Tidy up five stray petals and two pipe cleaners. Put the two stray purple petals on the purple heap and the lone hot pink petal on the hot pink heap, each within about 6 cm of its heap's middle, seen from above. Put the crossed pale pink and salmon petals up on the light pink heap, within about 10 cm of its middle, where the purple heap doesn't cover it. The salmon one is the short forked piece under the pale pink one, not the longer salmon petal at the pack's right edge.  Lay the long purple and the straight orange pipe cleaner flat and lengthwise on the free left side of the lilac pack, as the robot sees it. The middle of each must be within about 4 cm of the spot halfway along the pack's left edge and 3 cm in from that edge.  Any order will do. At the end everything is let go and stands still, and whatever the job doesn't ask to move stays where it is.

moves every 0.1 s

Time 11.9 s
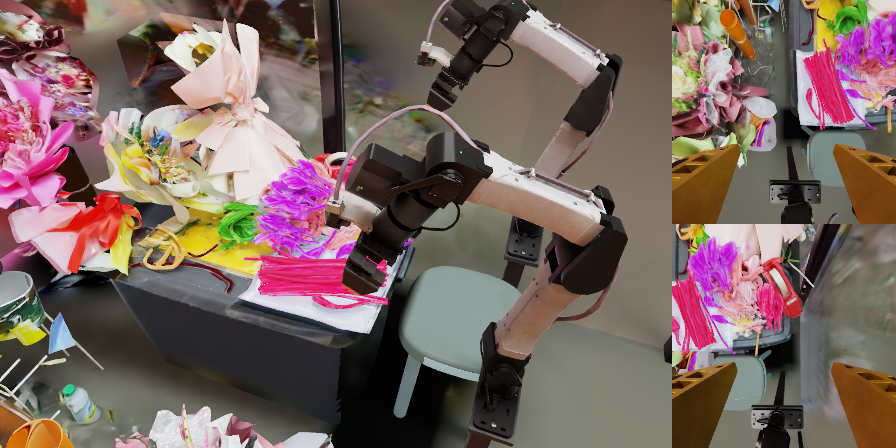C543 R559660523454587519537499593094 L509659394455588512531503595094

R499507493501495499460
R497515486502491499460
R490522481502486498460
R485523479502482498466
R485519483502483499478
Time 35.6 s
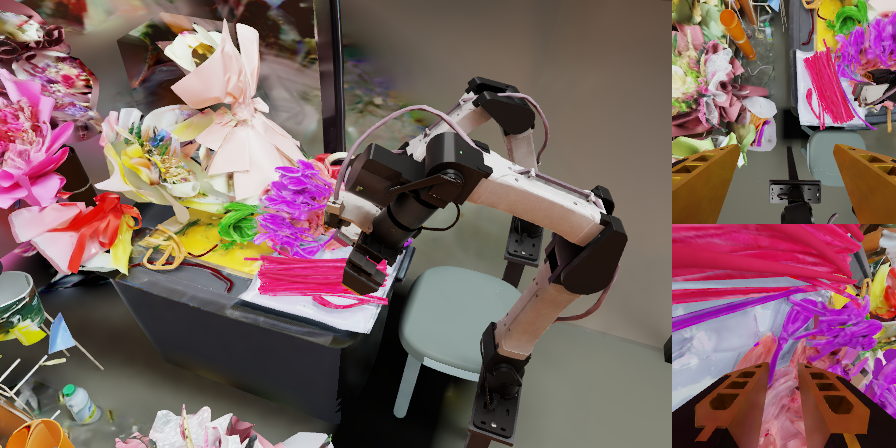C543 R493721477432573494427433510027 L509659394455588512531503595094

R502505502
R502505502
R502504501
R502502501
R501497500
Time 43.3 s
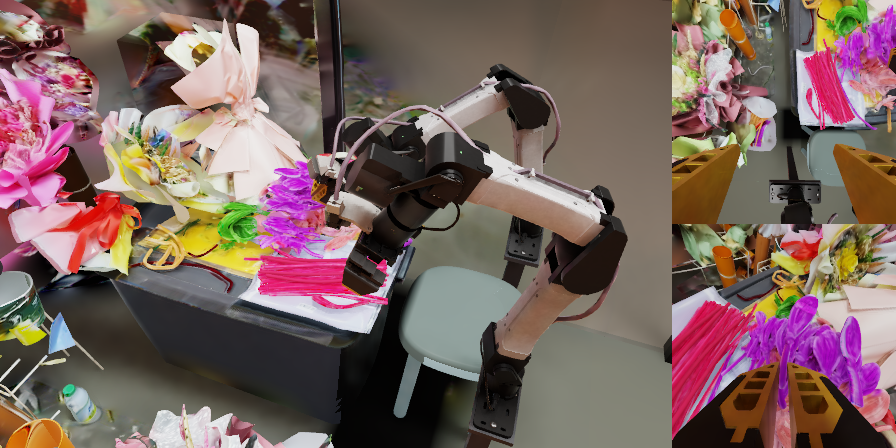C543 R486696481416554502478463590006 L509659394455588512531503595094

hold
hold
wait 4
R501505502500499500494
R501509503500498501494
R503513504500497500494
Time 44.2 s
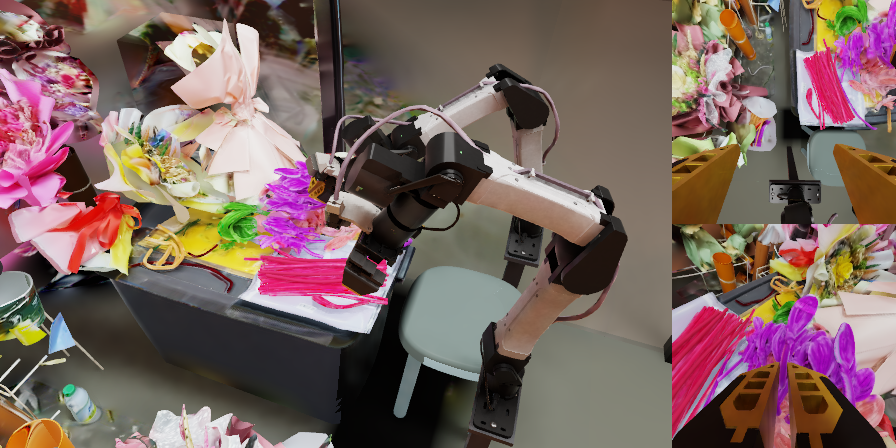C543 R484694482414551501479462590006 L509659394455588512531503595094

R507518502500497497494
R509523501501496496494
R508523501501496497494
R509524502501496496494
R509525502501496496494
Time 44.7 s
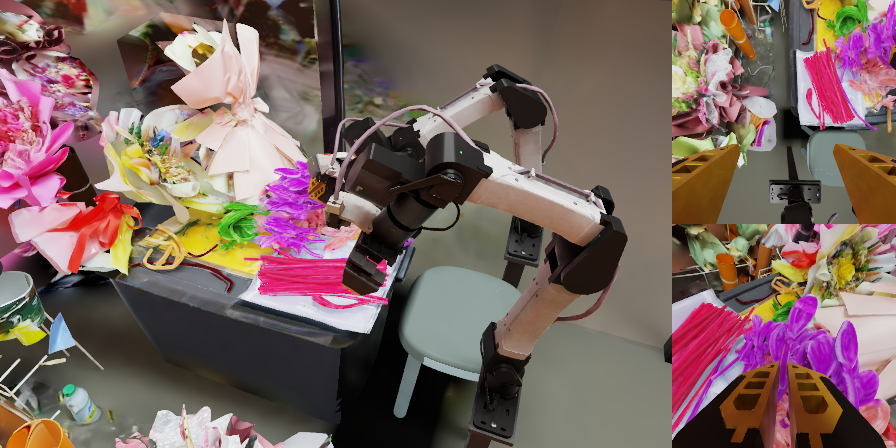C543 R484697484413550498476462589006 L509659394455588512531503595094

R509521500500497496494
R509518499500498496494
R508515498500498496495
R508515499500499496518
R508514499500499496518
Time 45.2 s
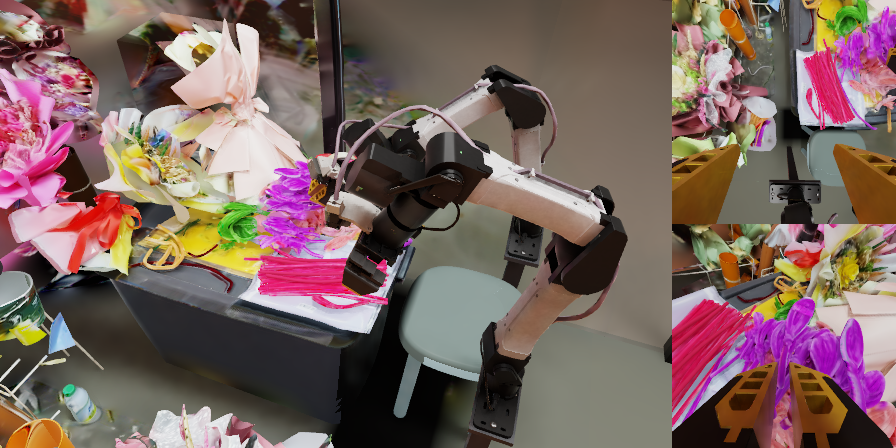C543 R484698484413550496474462589009 L509659394455588512531503595094

R508514499500500496513
R506511499
R504507500
R502504500
R502503500
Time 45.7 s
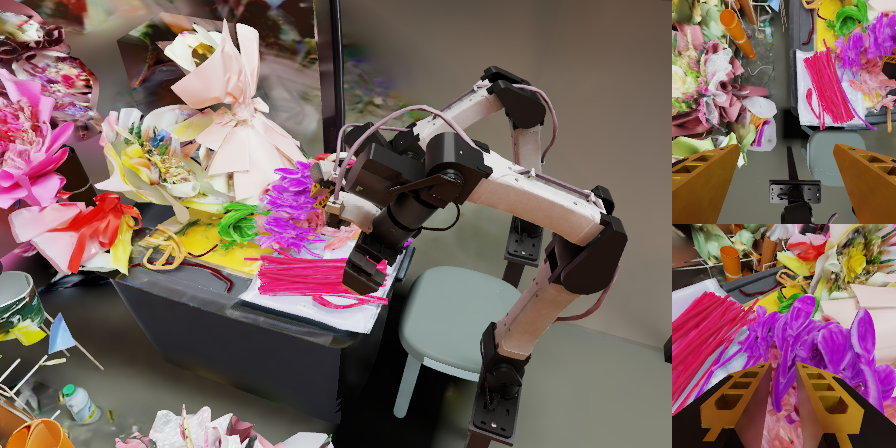C543 R486701484415552496473462589022 L509659394455588512531503595094

R501502500
hold
hold
hold
R501490495500499502507 L497500496503500500500
R502481491500498505507 L495499492507500499500
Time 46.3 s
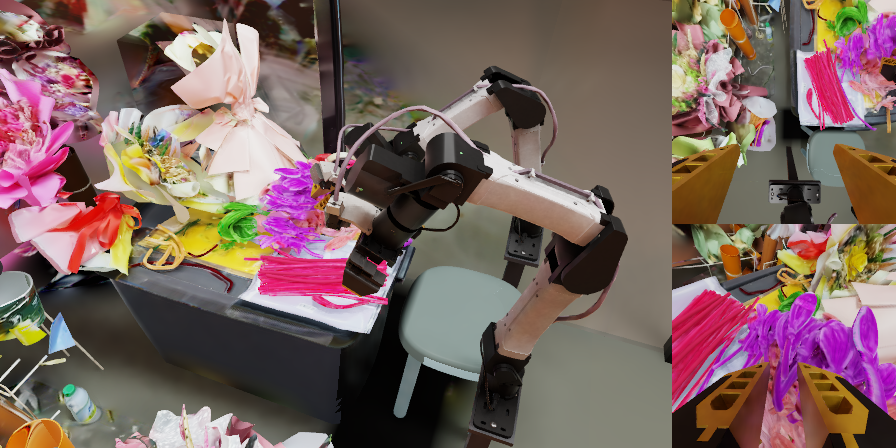C543 R486702484415553496473463589027 L508659393455588513530502595094

R508476486500500503512 L490498486512500499500
R514472484500501501509 L486498485517502498500
R516465473499503499489 L486495487519504499500
R513460466497505499485 L487492491519506501500
R506458468495506501493 L489490496517507503500
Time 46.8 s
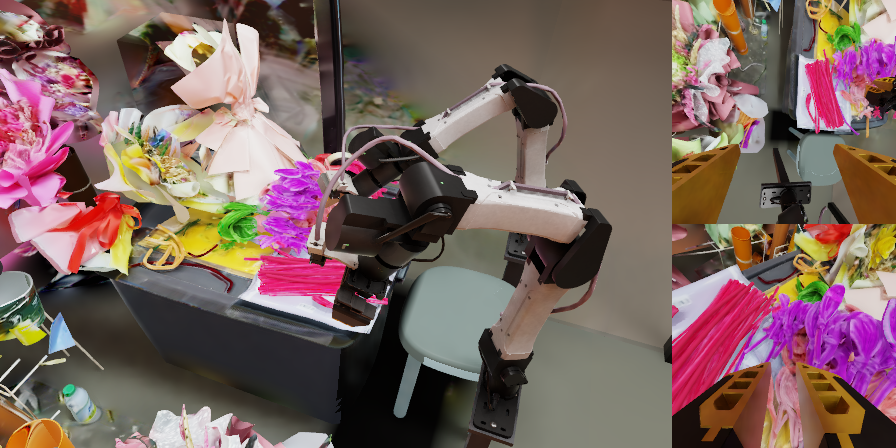C543 R494702474423564495467466588023 L503660383458587527524482595094

R502459467494509500500 L488489495517507504500
R503465467493511496500 L487489493518506503500
R500469472493510498500 L489490495515505504500
R500477471492510497500 L490490497512505505500
R504490469492511491500 L493489499511504505500
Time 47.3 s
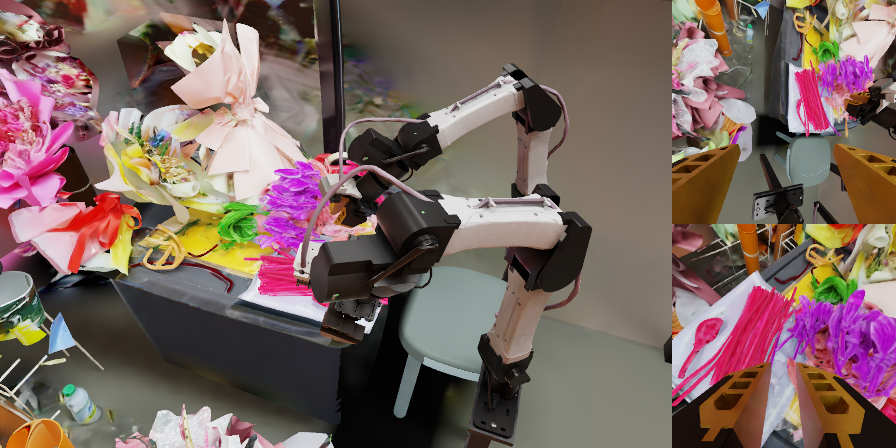C543 R499697462433574498469475592023 L500659379459581543525465590094

R502494472493509493500 L493489499508504504500
R501491468492510494500 L495492501506503504500
R504489466492511491500 L496493503503503504500
R501488470493509494500 L498493502502502504500
R501489466492509494500 L498494502502502503500
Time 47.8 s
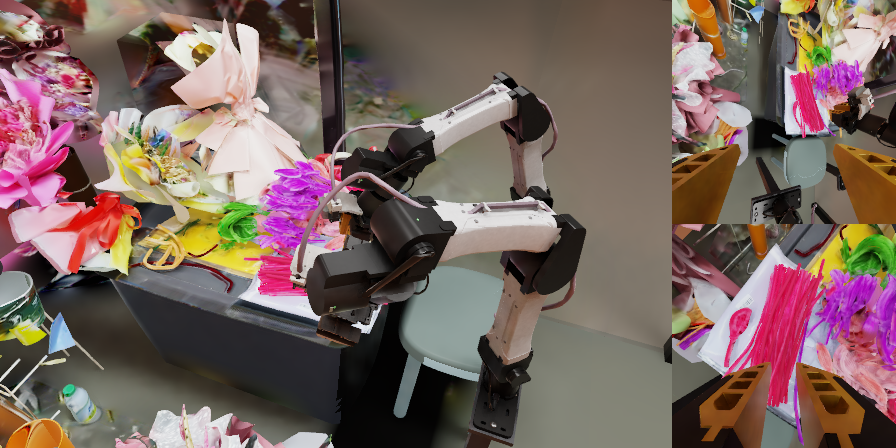C543 R505699450449586498474486595023 L499658379459578547527461588094

R505491464491510491500 L498494502502502503500
R502491468492509494500 L498495501501501503500
R503496464492508494500 L499497500
R506501462492508491500
R505501464492507492500
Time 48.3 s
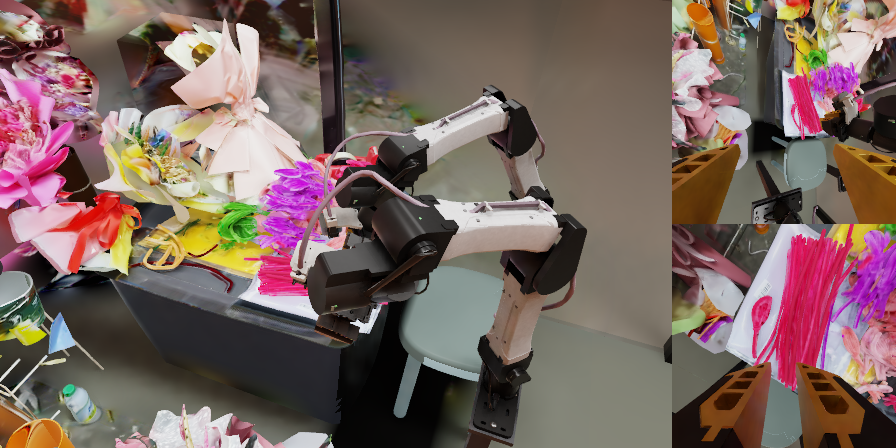C543 R510701439464593499480494598023 L498657379458577548529461587094

R503510469494505494500
R502514478496503497500
R501516482498502498500
R501515484499501498500
R502516486
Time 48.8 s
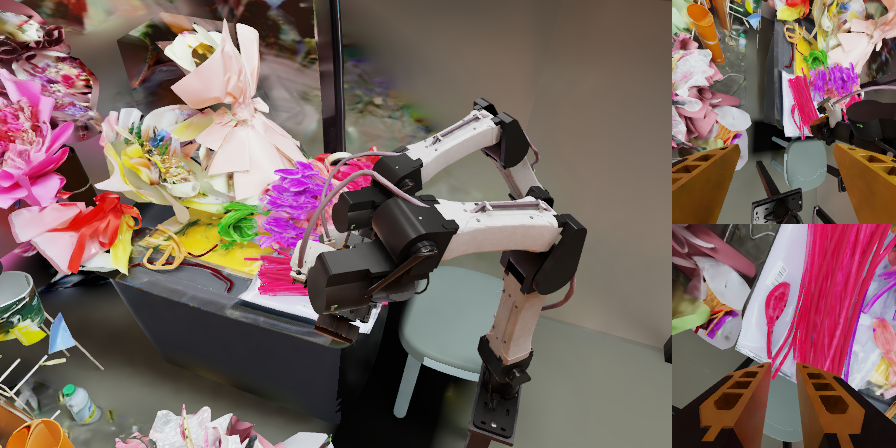C543 R511708433470596498483497598023 L498657379457576548529461587094

R501510489499500499500
R501507491
R502508491500499499500
R502510491
R502511491
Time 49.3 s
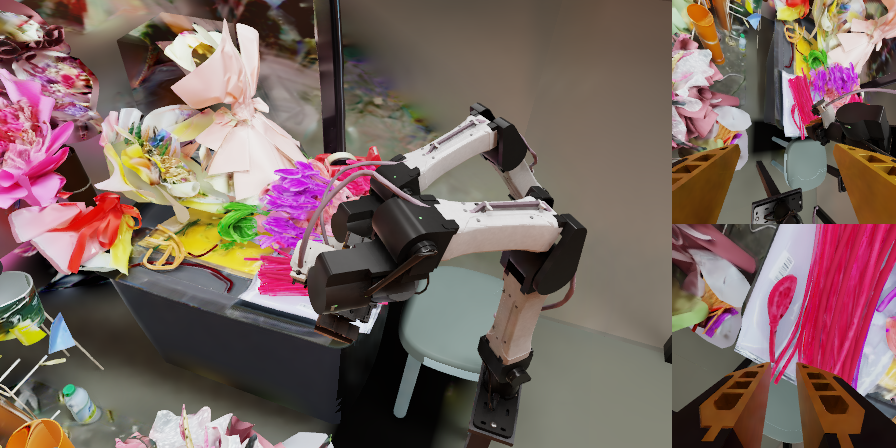C543 R512712431472596498482497598023 L498657379457576548529461587094

R502510491
R502509491500499499500
R503508492
R502506493
R501502494
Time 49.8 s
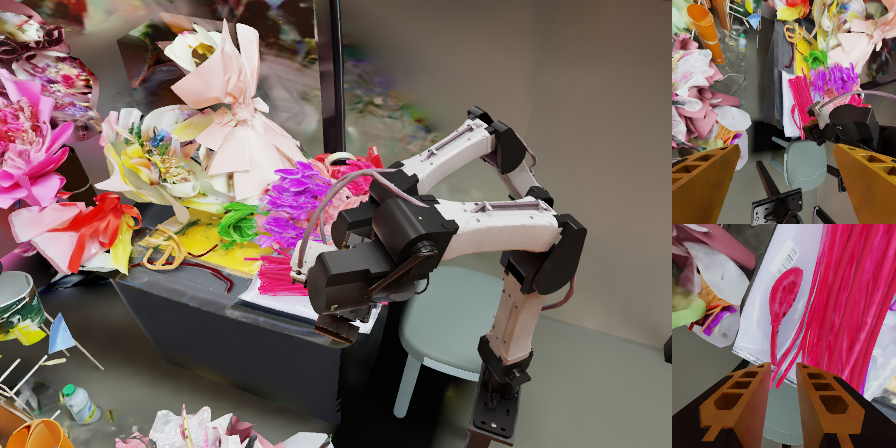C543 R512715430474596499481496598023 L498657379457576548529461587094

R501501494
R501501494
R501501494
R500501495
R500501497
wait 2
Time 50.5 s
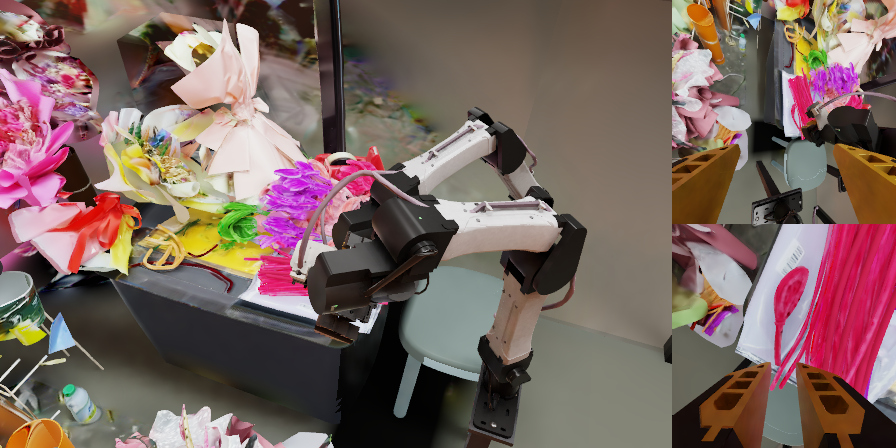C543 R513715429474596498481497598023 L498657379457576548529461587094

hold
R496508496500502500500
R493515493500503500500
R493513493
R493509494
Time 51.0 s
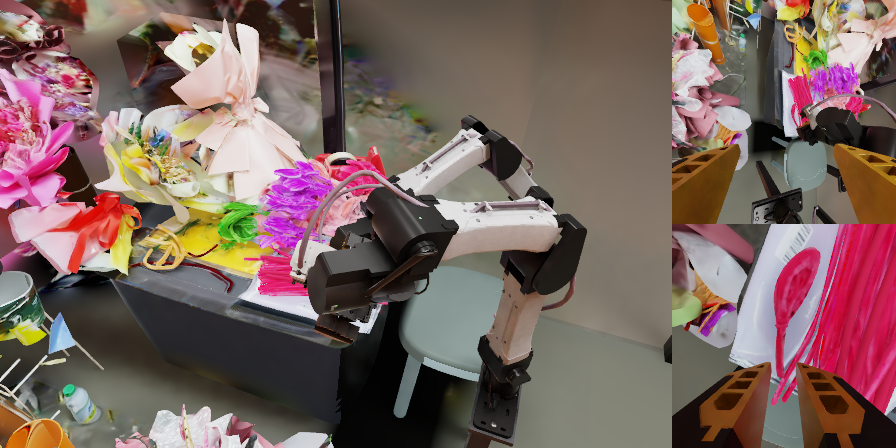C543 R513722427477597500483496598023 L498657379457576548529461587094

R491502494498502503500
R491497495498502503500
R494501497
R494503497
R494503497
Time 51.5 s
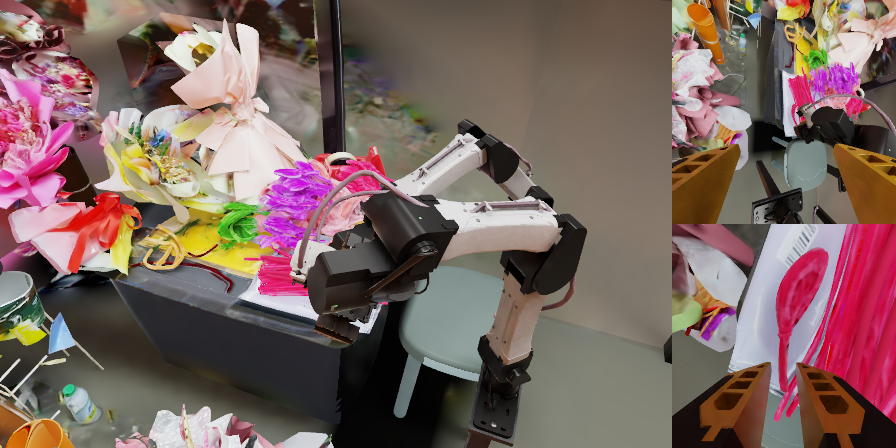C543 R511724426475597499485497599023 L498657379457577548529461587094

R496501498
R498502499
R498505500
R499509501
R501510501
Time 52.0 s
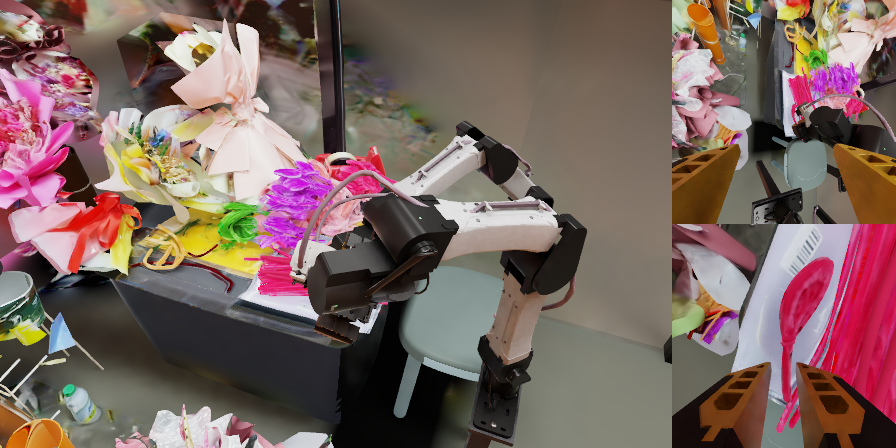C543 R510726425473596498485498599023 L498657379457577548529461587094

R501507502
R501503502
hold
hold
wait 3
R500500501501499500477
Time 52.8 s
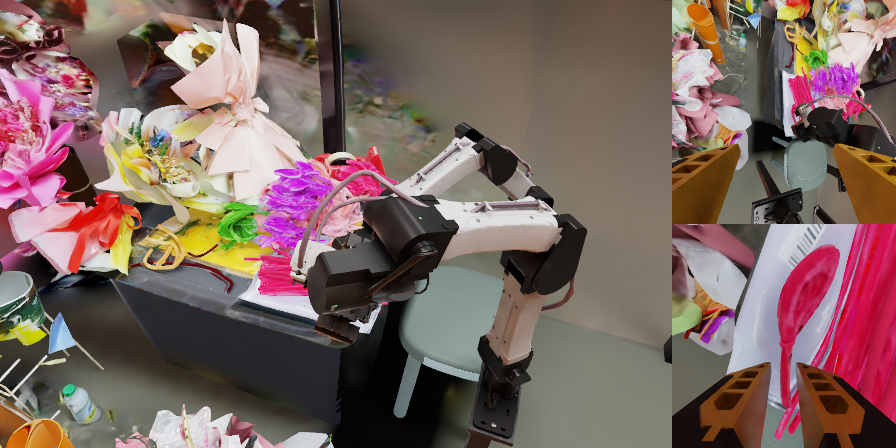C543 R510727425474597498485498599016 L498657379457577548529461587094

R500500501501499500477
R500500501500500500491
R500499500500500500491
R500500500500500500491
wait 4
R496487503499500503491
R493475505497501505491
R494463507498501505491
R497451507499499504491
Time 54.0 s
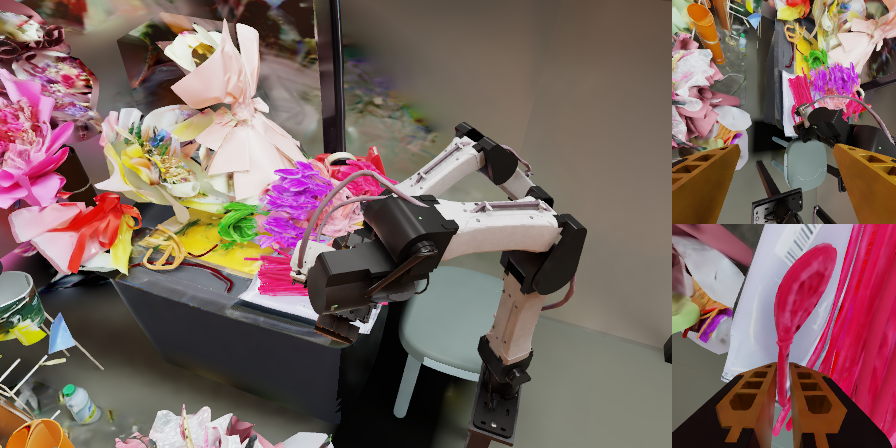C543 R511727426475597499485497599009 L498657379457577548529461587094

R500438520501496503491
R499428531503492505491
R499435540504489506491
R498447543505487506491
R502461543508486504491
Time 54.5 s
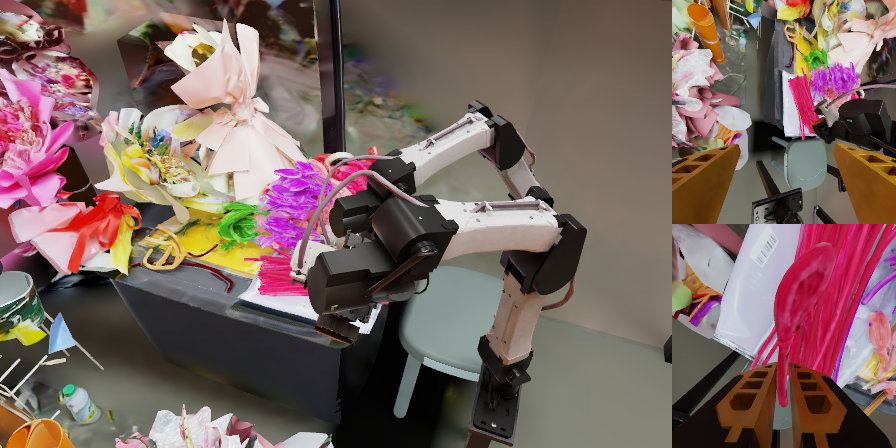C543 R514710439479598504475491596009 L498657379457577548529461587094

R508472546511485501491
R509475547512484501491
R507472545511485502491
R506469546511485502491
R507469547511484502491
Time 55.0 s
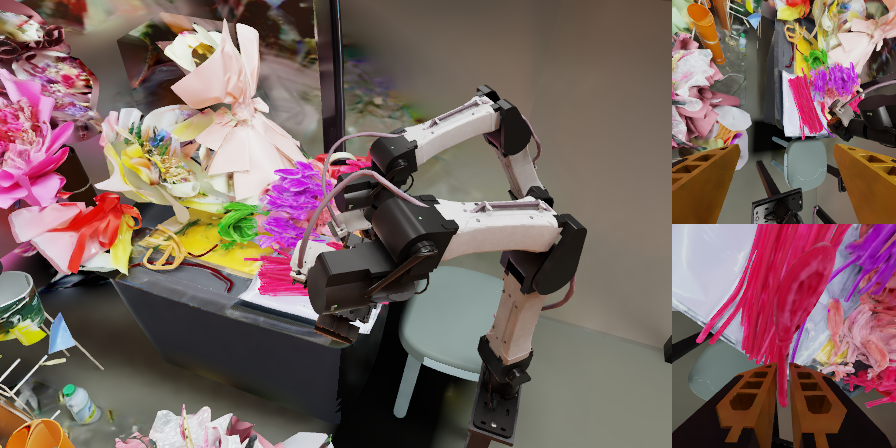C543 R517706456481597514459480589009 L498657379457577548529461587094

R507471545511485502491
R507471546511485502491
R507471546512484502491
R507472545511485502491
R508472546512485501491
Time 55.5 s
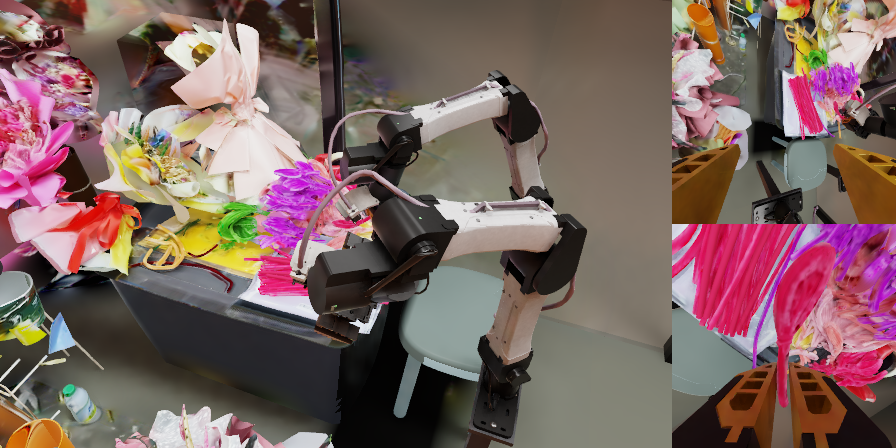C543 R520700472480595522444470577009 L498657379457577548529461587094

R509472547512484501491
R509473545512485501491
R507472546512485502491
R504472547511486502491
R504473548511487502491
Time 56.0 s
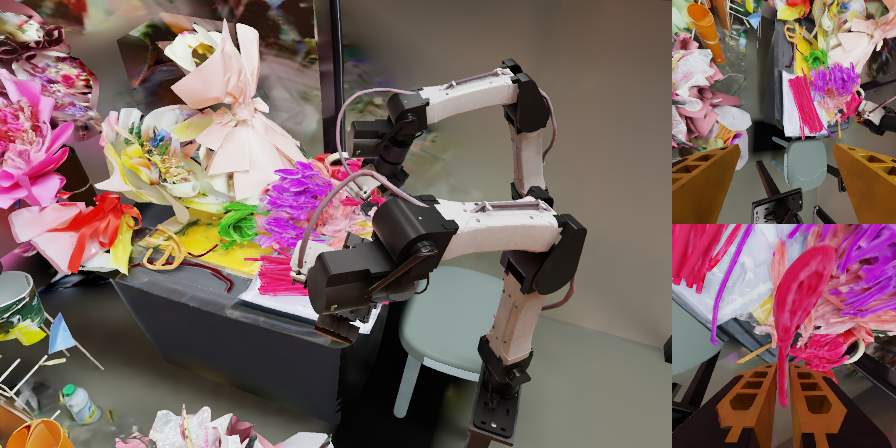C543 R522694487478593530433464564009 L498657379457577548529461587094

R501474549510489503491
R498474548508491504491
R497474548506492504491
R499478533505494503491
R498478532504494504491
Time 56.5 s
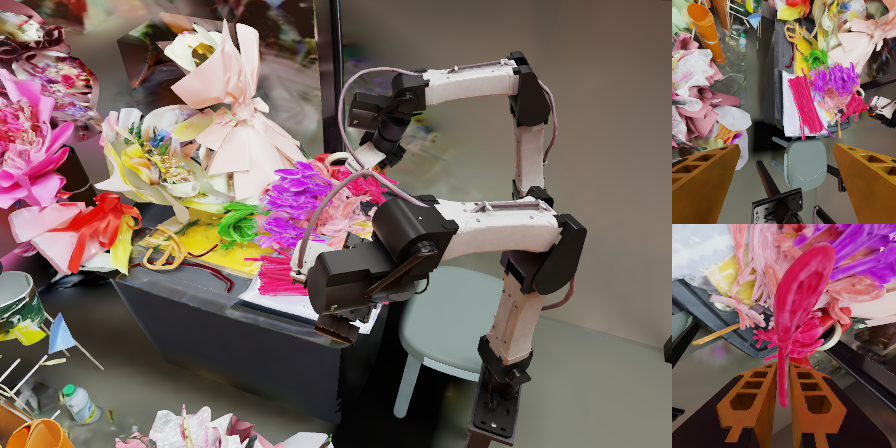C543 R520690506475590535427459555009 L498657379457577548529461587094

R494476535503495505491
R493474543503496506491
R494475532502496506491
R492476530501496506491
R491478533501495506491
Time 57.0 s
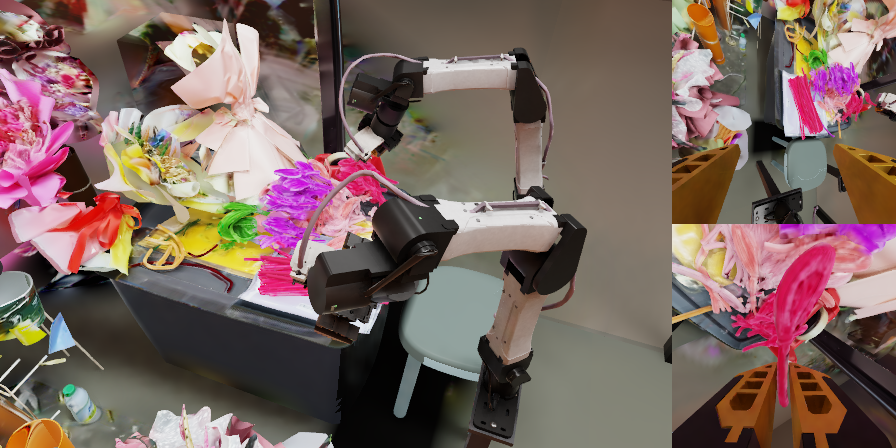C543 R519687519472589536427456552009 L498657379457577548529461587094

R489477542501496506491
R492483530501497504491
R494500521500497501491
R495512515499498499491
R497518516499500498491
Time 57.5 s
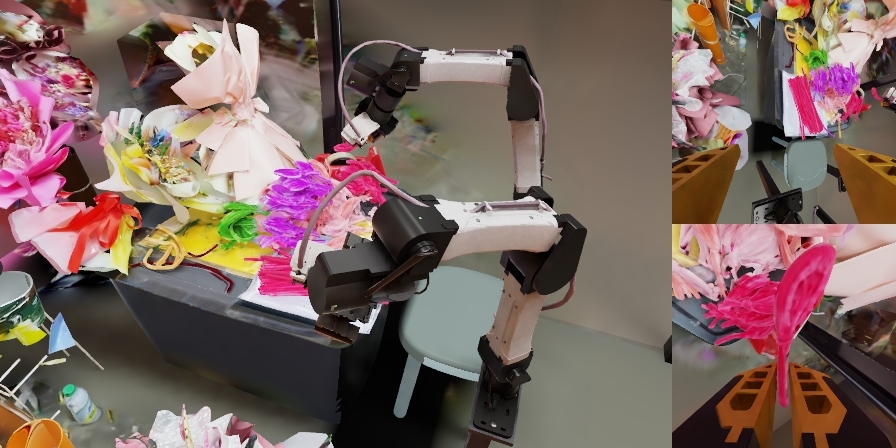C543 R516686530469588537428453551009 L498657379457577548529461587094

R501520515498500496491
R502518512498500496491
R501514510
R501512507499500498491
R501510506
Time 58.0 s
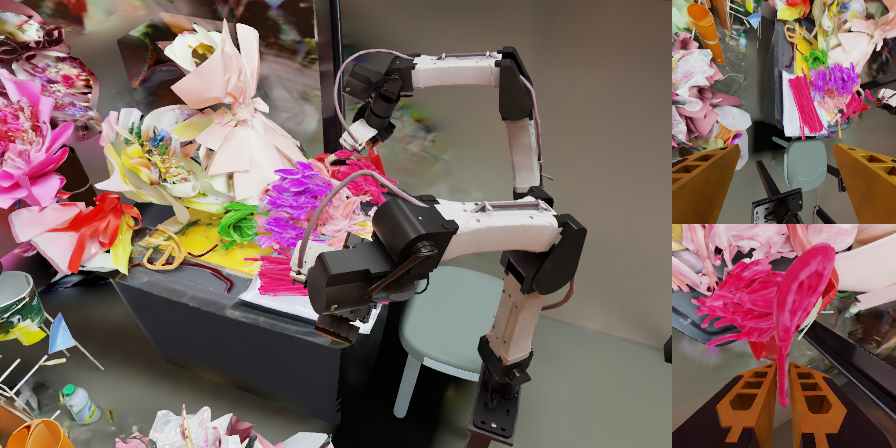C543 R517693534474589536426457552009 L498657379457577548529461587094

R501509506499501498491
R501509507
R502509507
R502508506499501499491
R502505505
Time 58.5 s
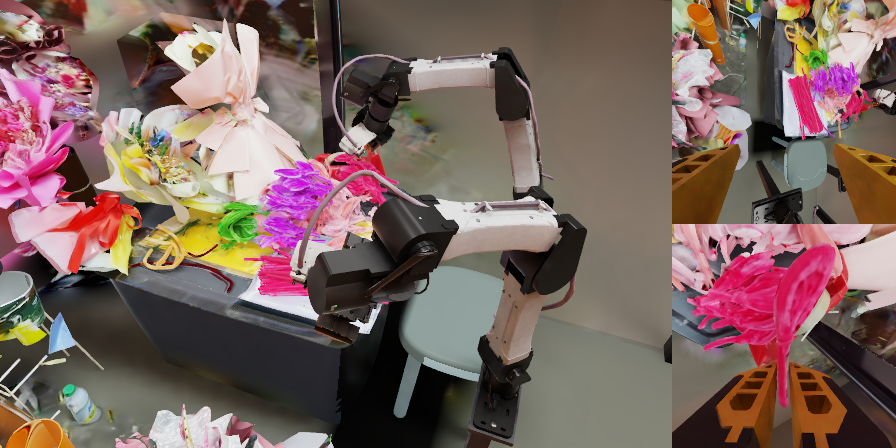C543 R517696535476590536426459553009 L498657379457577548529461587094

R501502504
R501500504
R501499504
R501499504
R501499503
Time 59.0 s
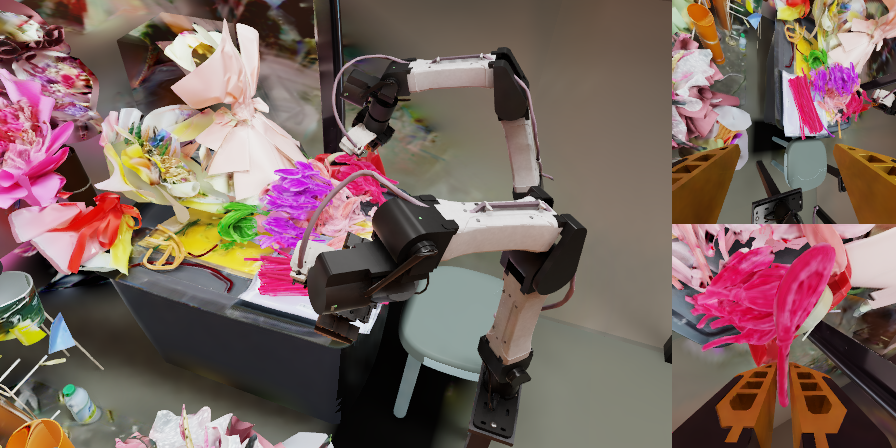C543 R517697536476590536426459553009 L498657379457577548529461587094

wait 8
R499498501
hold
R499498500
hold
hold
hold
hold
hold
hold
R499504501
R499508503
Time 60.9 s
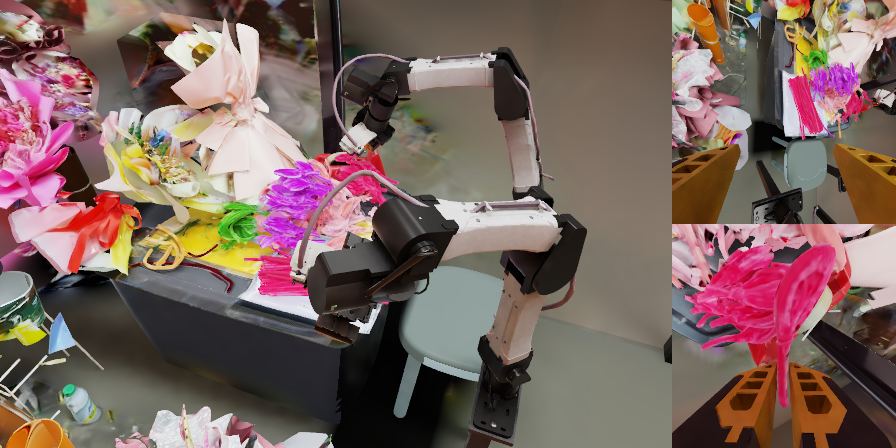C543 R517696536476590535426459553009 L498657379457577548529461587094

R499511504
R502512503
R504515502
R505518502
R505519502500500497491
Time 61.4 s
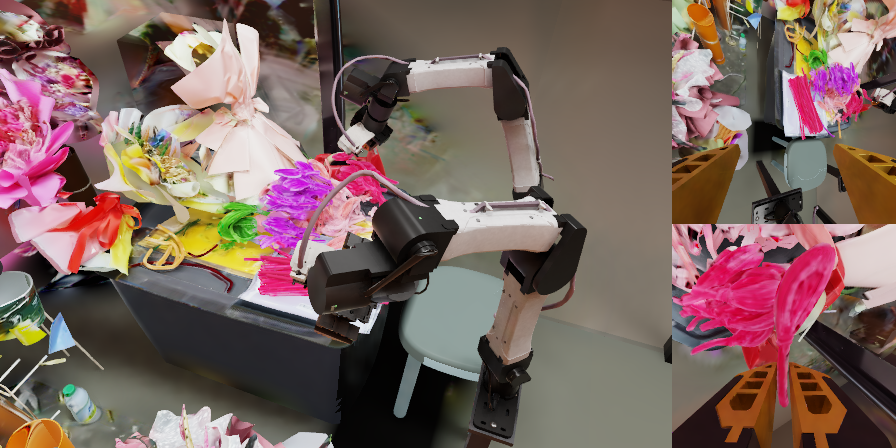C543 R515697537474589536427457553009 L498657379457577548529461587094

R506519502500501497491
R506517501499500497491
R506514501499500497491
R506512501499500497517
R505511500499500497517
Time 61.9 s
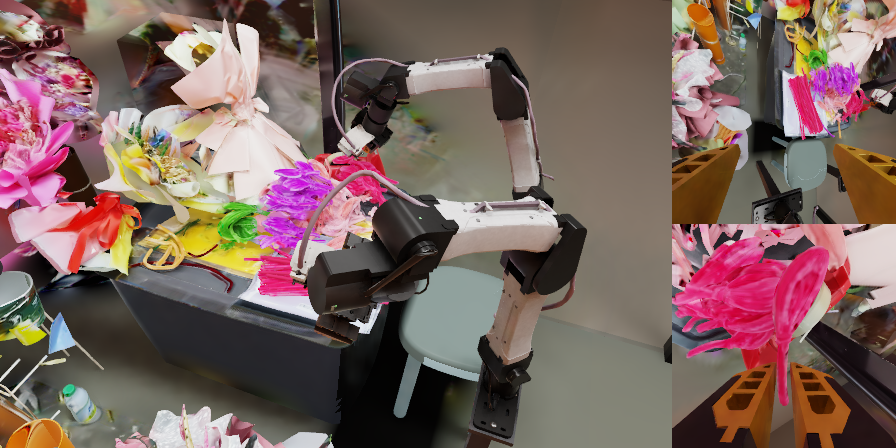C543 R516699538474589536427457553018 L498657379457577548529461587094

R505511499499500497513
R505511499
R505509499
R503506500
R501502500
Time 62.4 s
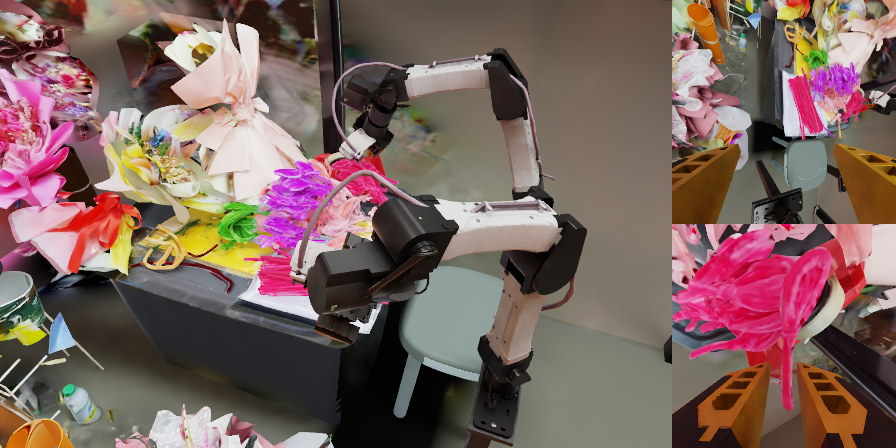C543 R517702538476590536426460554024 L498657379457577548529461587094

hold
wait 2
R499492497501499502507
R497484494502499504507
R502471487502499504511
R508458483501500505508
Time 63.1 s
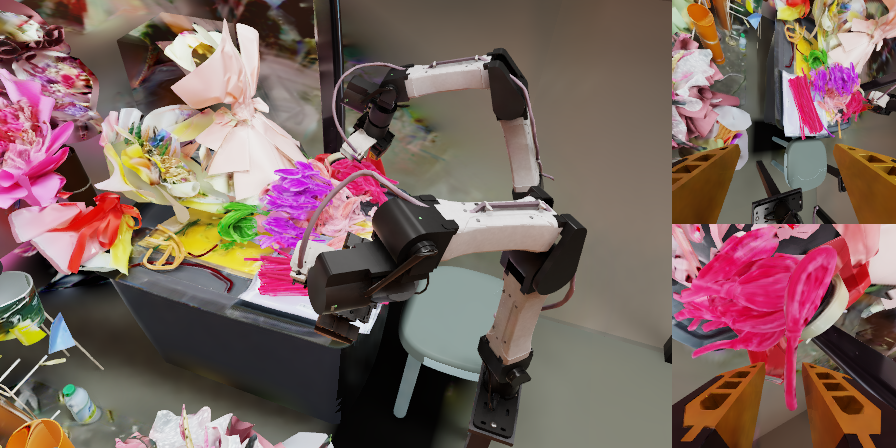C543 R518702537478591535425462553037 L498657379457577548529461587094

R513454473501501505500
R512454466502501507500
R511461464502502507500
R511478463502503506500
R511494462502503504500
